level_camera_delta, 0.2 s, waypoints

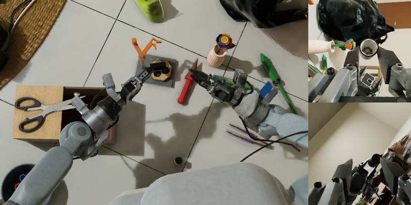R 113 1158 279, -85 -32 41, -1 80 60, 42. L -4 1166 298, 71 6 70, 7 -100 1, 23. Camera 1435, 0 99 17, 100 0 0

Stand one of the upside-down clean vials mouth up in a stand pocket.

R540499476515489482499 L504511506497502519477
